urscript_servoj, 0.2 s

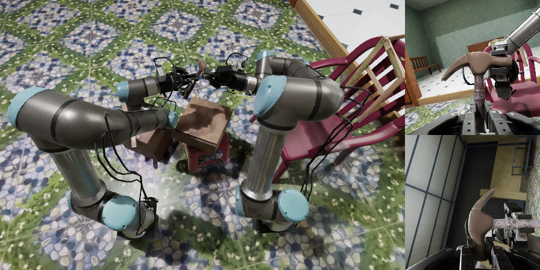R joints 80 -59 88 33 -24 23, 484 -12 645, -2 94 35, 12 35 -93, 23. L joints 68 -71 121 -219 -137 -157, 521 30 588, 34 -93 -14, -92 -30 -24, 15. Camera -114 32 1247, 47 -3 -88, -4 -100 1
servoj([1.3919, -1.0215, 1.5416, 0.5686, -0.4116, 0.3971]) # right
rq_move(188) # right
servoj([1.1851, -1.2417, 2.1180, -3.8193, -2.3863, -2.7458]) # left
rq_move(210) # left

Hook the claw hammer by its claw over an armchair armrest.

servoj([1.3924, -1.0197, 1.5414, 0.5700, -0.4131, 0.3950]) # right
rq_move(255) # right
servoj([1.1883, -1.2422, 2.1188, -3.8188, -2.3893, -2.7448]) # left
rq_move(94) # left
